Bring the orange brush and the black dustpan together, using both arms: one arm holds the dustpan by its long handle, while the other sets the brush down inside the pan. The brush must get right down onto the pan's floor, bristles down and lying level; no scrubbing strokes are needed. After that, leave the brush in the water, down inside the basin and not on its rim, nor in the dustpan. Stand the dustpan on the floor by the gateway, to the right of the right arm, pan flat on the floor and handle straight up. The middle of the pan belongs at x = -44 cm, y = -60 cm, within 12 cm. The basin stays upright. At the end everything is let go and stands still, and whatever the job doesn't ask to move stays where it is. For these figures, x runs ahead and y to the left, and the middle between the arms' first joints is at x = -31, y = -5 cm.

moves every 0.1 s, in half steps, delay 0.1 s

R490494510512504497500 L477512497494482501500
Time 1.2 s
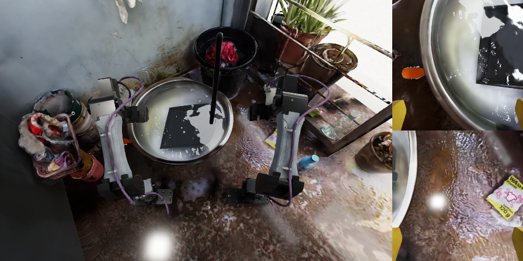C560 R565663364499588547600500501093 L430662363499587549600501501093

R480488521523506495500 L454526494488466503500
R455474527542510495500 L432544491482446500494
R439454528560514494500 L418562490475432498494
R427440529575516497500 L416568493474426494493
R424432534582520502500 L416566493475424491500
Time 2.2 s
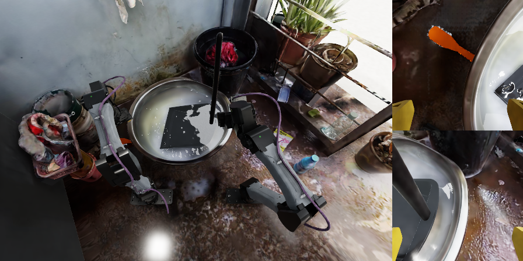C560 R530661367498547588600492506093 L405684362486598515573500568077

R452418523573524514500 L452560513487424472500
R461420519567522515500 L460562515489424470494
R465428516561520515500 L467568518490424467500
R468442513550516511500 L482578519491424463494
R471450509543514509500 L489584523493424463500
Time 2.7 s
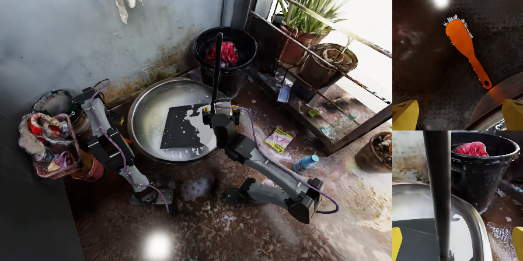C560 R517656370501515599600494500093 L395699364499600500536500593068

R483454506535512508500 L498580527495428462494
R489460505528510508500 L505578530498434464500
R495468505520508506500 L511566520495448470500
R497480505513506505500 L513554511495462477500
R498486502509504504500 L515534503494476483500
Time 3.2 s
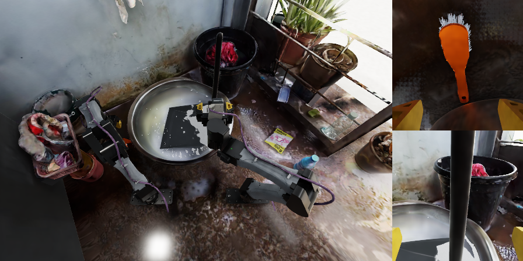C560 R513653372503502600600496497093 L393713369515599501502499600063

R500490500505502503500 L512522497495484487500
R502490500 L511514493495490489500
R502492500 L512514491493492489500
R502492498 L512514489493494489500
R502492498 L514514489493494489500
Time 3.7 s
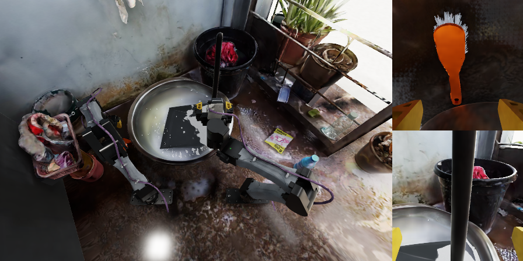C560 R513653372504501600600496497093 L393714370517599502497498600063

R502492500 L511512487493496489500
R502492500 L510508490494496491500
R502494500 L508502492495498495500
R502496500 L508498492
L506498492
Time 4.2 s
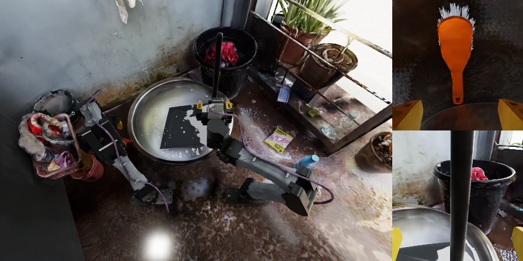C560 R513652372504500600600497496093 L394716369520598501494500600063

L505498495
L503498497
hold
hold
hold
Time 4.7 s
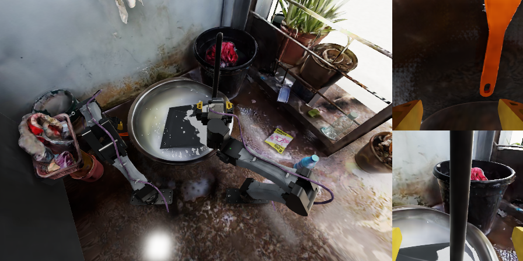C560 R513652372504500600600497496093 L395716368521598499494502600063

hold
R500484516505498503500 L483510516498500519500
R499472533508496506500 L466520530497498540500
R497472550508496506492 L450532550497496558494
R498474562507494505492 L439540565498494572494
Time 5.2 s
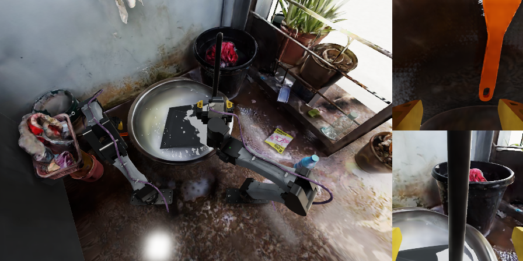C560 R514652375507499600600497493090 L394718370512599497494504600060

R493478557505492505489 L438546559502494563500
R491482549505490503492 L437552549503492551500
R488482544505490503487 L448558532506494534500
R489480543505490503490 L459562526509496521500
R489492540500492502487 L469554517507498515491
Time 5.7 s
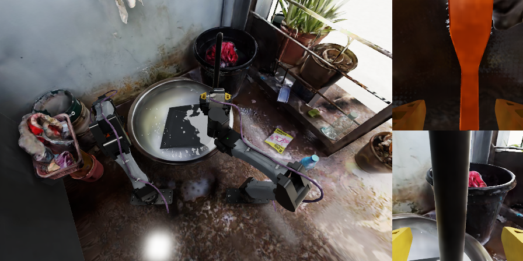C560 R515652385507499600600497493070 L390728376491599495493505600057

R490504535498494498491 L473546516507498513491
R489502525500494500495 L473528518507498513495
R491496516 L473514518507498513500
R494488510503494503500 L475506516507498513500
R494484510503494503500 L476504514505500511500
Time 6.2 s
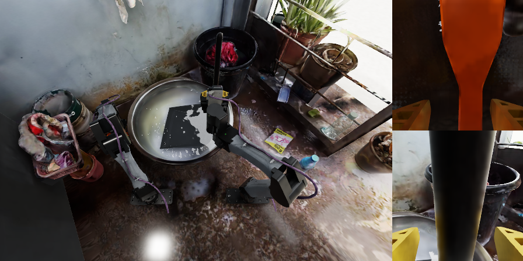C560 R514654388507501600600495493062 L390734377491599496493504600049

R494486510503494503500 L478504511505500511500
R496486509503494503500 L478502511505498511500
R495488507 L481502508502500510500
R495492503 L486502503501500506500
R494496501 L490502502
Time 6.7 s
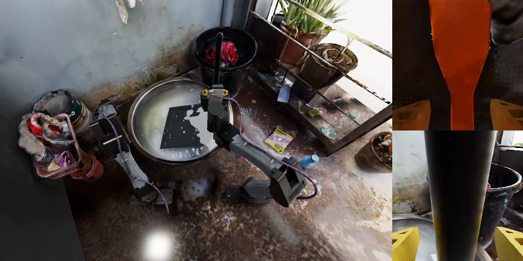C560 R514652389505500600600496495062 L388734379487599498493501600049

L494500499
L498500498
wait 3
L502502500
L502508500
R502500500500502500460 L502508500500500500460
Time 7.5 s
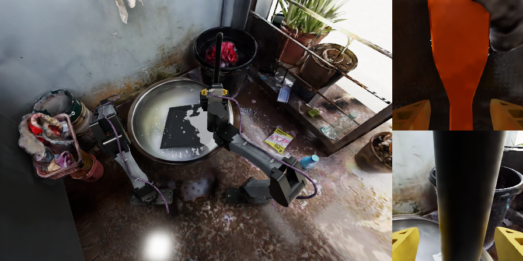C560 R514652389504500600600496496062 L387735379486599498492501600049

R502498500500502500460 L502506500500500500460
R502498500500502500460 L502504500500500500472
R502500500500502500477 L502504500500500500482
R502502500500502498478 L502504500500500500482
R500502500500500498478 L502504500500500500482
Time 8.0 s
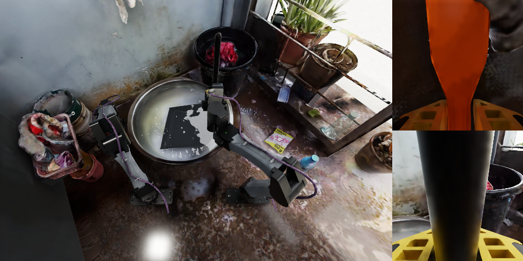C560 R514652389505499600600498495022 L387735378486599498492501600018

R500502500500500498478
L510478490497502497490
L516454482494504493490
L518436463498518490490
L520418442499532488490
L516406418504552489490
L515402404508568490490
L522412409506580490490
L529424420505588493490
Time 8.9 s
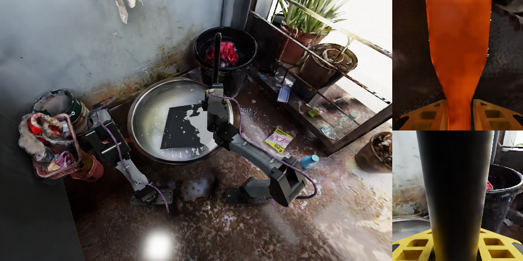C560 R514652389505499600600498495022 L387724362489599498517504598018

L540420442505592495490
L551412453507594496490
L561386470510594500490
L571370478513594503490
L586358489515590505490
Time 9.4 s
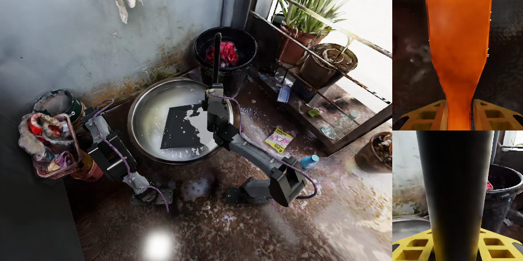C560 R514652389505499600600498495022 L393710352489599505564503577018

L597348500515586505490
L613354525520576508490
L625370535520564508490
L642420545515556503490
L647456552513548501490
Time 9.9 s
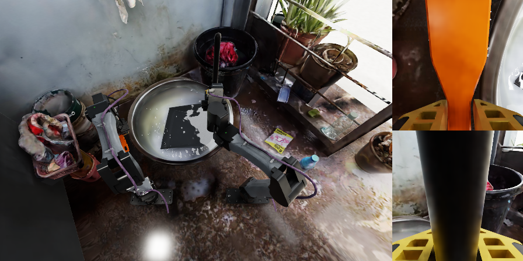C560 R514652389504499600600497496022 L414689359488598518592504539018

L645492559512540499490
L640508564514532499490
L631532569514524497490
L625550578514520497490
L622556585515516494490
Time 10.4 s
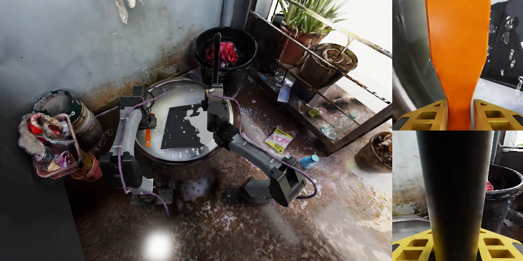C560 R514652389504499600600497496022 L444696368495598520600504509018

L623554589517514494490
L626550594521514491490
L627548598521514491490
L626552594518514490490
L628552594518514490490
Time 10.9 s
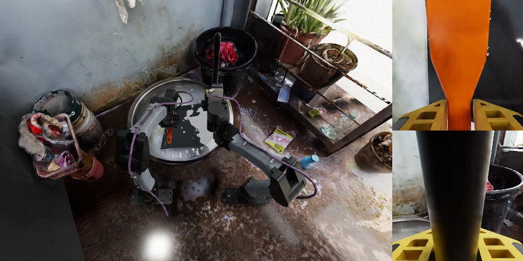C560 R514652389504499600600497496022 L467714381498598519600504494018

L611546583518514490490
L596544570516512490490
L562538556514504491490
L539534546514500491490
L525520539516498490490
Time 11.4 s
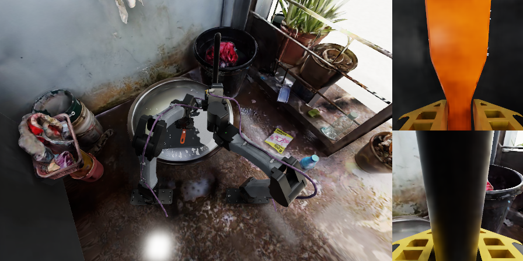C560 R514652389504499600600497496022 L481731388499598518599503486018

L519514530515498493490
L513516520509498494490
L512518516505498495490
L512518516505498495490
L514516515505498495490
L514516515505498495490
L514516515505498495490
L514516515505498495490
L514516515505498495490
L514516515505498495490
L514516515505498495490
L514516515505498495490
L514516515505498495490
L509490512503500495490
L502464510501502496490
L460454515506502492490
L419444521510504490490
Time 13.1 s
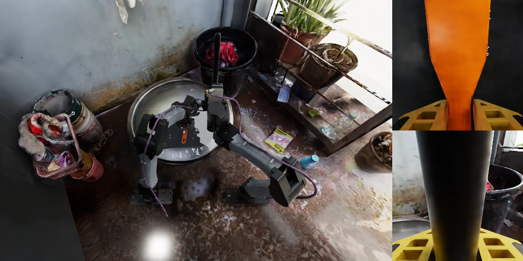C560 R514652389504499600600497496022 L481733389501598521599502485018

L372446525514504491490
L357446521518506490490
L370450522522512489490
L381454525524516490490
L404466530525516492490
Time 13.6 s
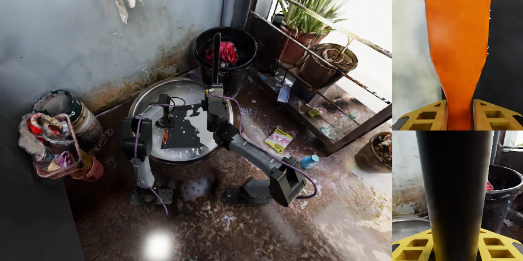C560 R514652389504499600600497496022 L448731390499598521600502493018

L423474532525516494490
L468490532523516495490
L501504533521514495490
L513510528518514498490
L511516522512510497490
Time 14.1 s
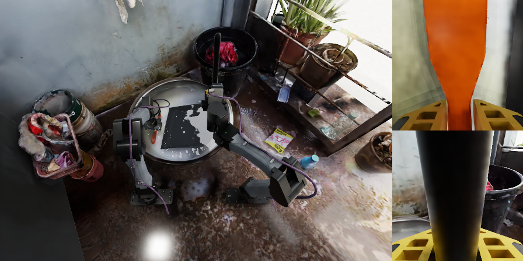C560 R514652389504499600600497496022 L437735391502596526600500490018

L508510519510508498490
L508508519508508498490
L508508519508508498527
L508508519508508498527
L508508519508506498521
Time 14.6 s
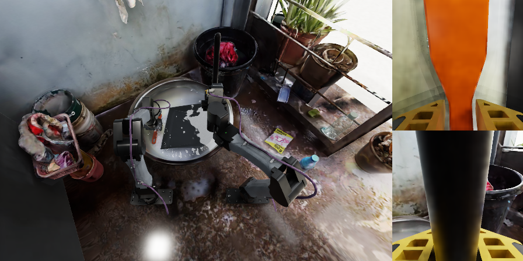C560 R514652389504499600600497496022 L438736391503596527599500489043

L506498515508506500500
L504494516508504500500
L503494514506504499500
L503492512506504499500
L504492509
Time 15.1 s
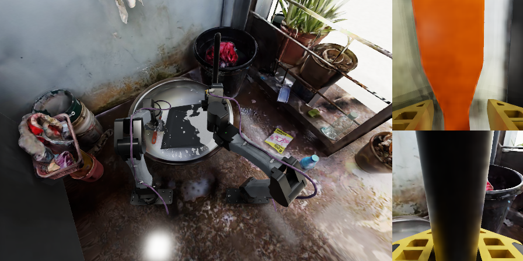C560 R514652389504499600600497496022 L438737392503596529599501487043

L504494507
L501494506
L501494504
L501494504
L502496502
L502496502
L502496502
L500496502
L500496502
L502496502
L500496502
L500496502
L502496502
L502496502
L500496502
L500496502
L500496502
L500496502
L500496502
L500496502
L500496502
L500496502
L500496502
L497466497
L494436491498500500500
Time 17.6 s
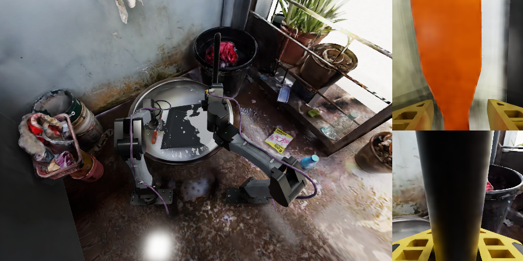C560 R514652389504499600600497496022 L439736393504595530599501486043

R500474500499500504490 L485390481
R500448500497500507490 L478360468500500498500
R500422500497500507490 L461354454503496497500
R502404498499500506490 L447366440505492497500
R502368498502500510490 L438378434505490497500
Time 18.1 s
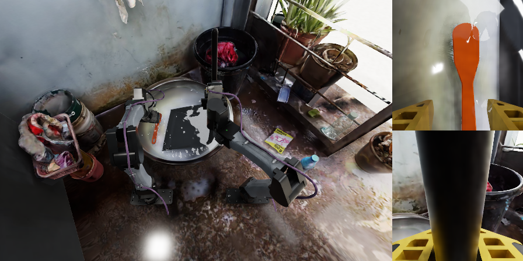C560 R513648389504505600600492496022 L432709392503592539600501491043

R503336495507500513490 L434384437505490497500
R511304487510498518490 L441392448505492497500
R521292477514496524490 L448402454506494499500
R553312455514492524490 L466436461502496500500
R581340440512490524490 L480464466498498498500
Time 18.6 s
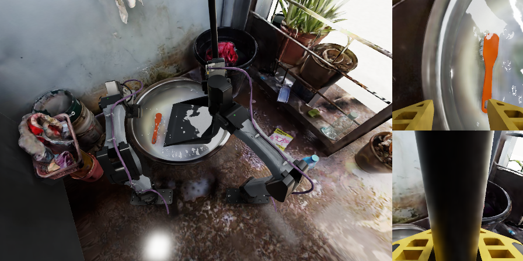C560 R516618388504505600599490497022 L417685384498587549600502501043

R610378434509490521490 L496488474494500499500
R628386423511490522490 L501498485494502499500
R639386417518492525490 L504500491
R636384413525494527490 L503498493
R626392416526496525490 L503498495
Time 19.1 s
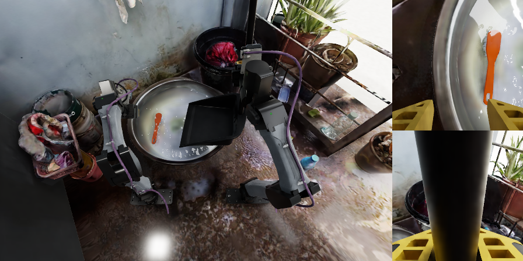C560 R545608380510511599599490491022 L417684382498588547600501502043

R615398418528496522490 L501498496
R603406421529496518490 L502498498
R588408420530496514490
R575408417533498509490
R562404414534500505490
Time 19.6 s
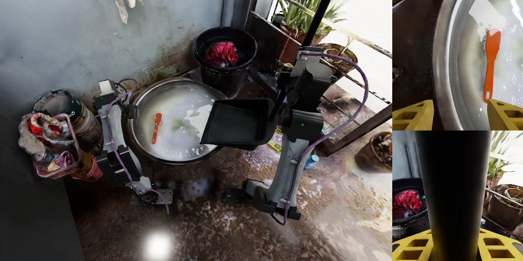C560 R579604368527513595596496474022 L417684381498589546600501501043

R559404408533504499490
R554404405532508495490
R555410401529514491490
R555420401524518490490
R553428393520524489490
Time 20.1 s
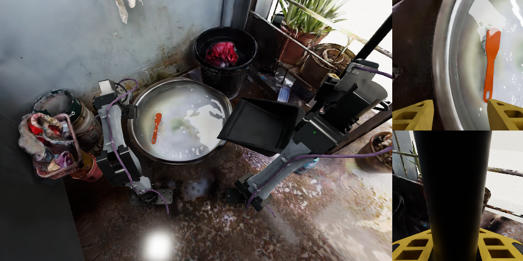C560 R603598347550508586587500450022 L417684381498589546600501501043

R551434390518528488490
R537436383515532486490
R528438381513536485490
R518440375511542485490
R513444370507546486490
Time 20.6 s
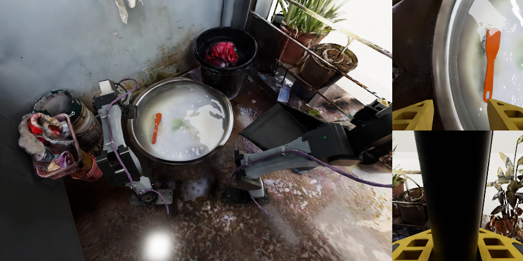C560 R620595318579505561561502421022 L417684381498589546600501501043

R505446359505556487490
R499450351505564487490
R487454355503568487490
R479454363503568485490
R476452370501572485490
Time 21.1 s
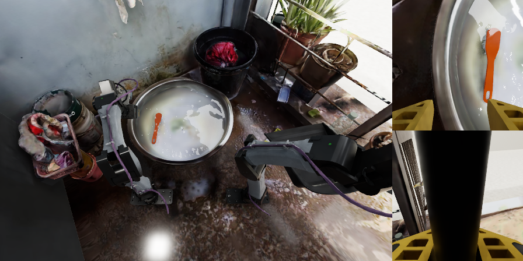C560 R624594285598505518518502402022 L417684381498589546600501501043

R476450370498578484490
R482448379498578482490
R485450380498578482490
R481446379495582479490
R476440378494586475490
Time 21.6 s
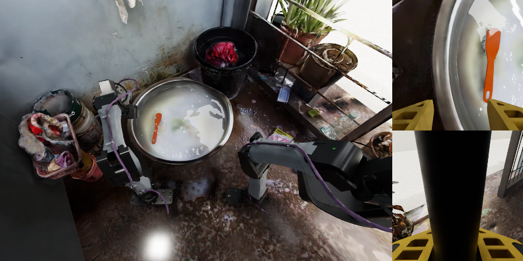C560 R624596261595510472471499404022 L417684381498589546600501501043

R471454392491584469490
R465470401488582466490
R460500425487570462490
R450502450484558457490
R443500476480546449490
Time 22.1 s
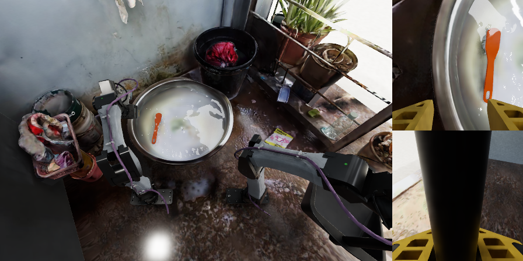C560 R625617243574520435436492424022 L417684381498589546600501501043

R442492491477536444490
R451500499477530444490
R459512501479526443490
R468508503481520445490
R474498502481518445490
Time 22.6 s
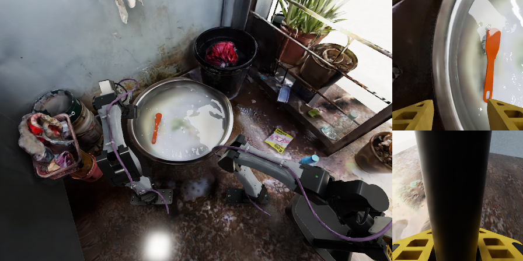C560 R618644242562516423424488436022 L417684381498589546600501501043

R484490504486510450490
R496502501491504459490
R500498500494500464490
R502500502497500470490
R502504502501500477490
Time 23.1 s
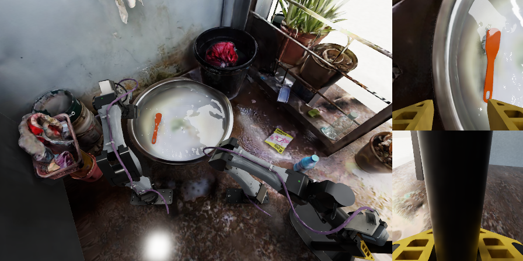C560 R616651243560503420420494440022 L417684381498589546600501501043

R502512502502498483490
R503506503503498485490
R505500503503498487490
R507496503504496489490
R505496503504498489490
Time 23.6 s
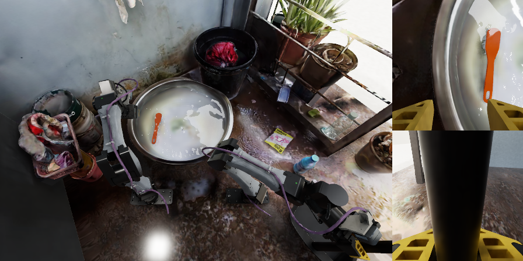C560 R615653243560500420420496440022 L417684381498589546600501501043

R507496503504498489490
R507496503504496489490
R505494503504498489490
R505494503502498491490
R505494503502498491540
R504496501502498491540
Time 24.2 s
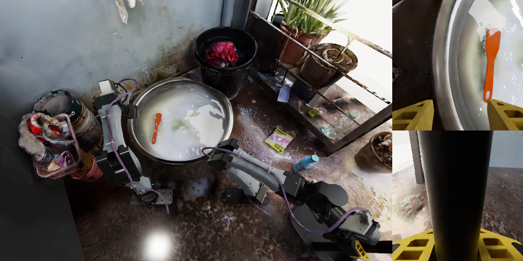C560 R615653243560501420420497440030 L417684381498589546600501501043

R504492501502498491534
R500480502500498490506
R500476502498498490500
R500476502498498490500
R500478502496498493500
